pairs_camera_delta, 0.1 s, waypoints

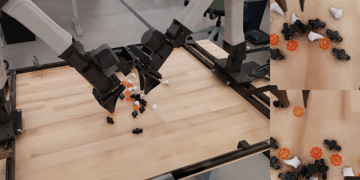R 39 0 979, -58 79 20, -46 -52 72, 28. L -92 63 891, 48 56 68, 43 52 -74, 35. Camera 595, 0 -82 -57

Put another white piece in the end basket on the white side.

R: position x=-4 y=+13 z=+8 rotation rx=-0.6 ry=-0.5 rz=-0.2 grip=-1 | L: position x=+4 y=+10 z=+10 rotation rx=-0.1 ry=+0.5 rz=-0.2 grip=+1
